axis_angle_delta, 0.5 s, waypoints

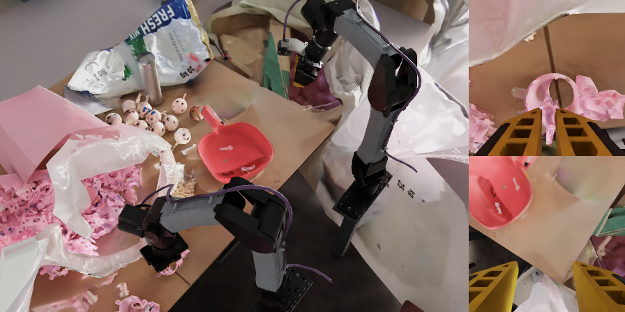R 316 -286 234, 30 28 -91, 51 -85 -9, 54. L 277 325 44, 5 7 -100, -21 -98 -8, 9. Camera -165 580 1137, 39 -46 -80, -77 -64 0

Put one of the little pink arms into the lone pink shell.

left position: 0.8 -0.2 -0.3; rotation: -0.18 -0.97 -0.16 1.8; gripper: 0.0
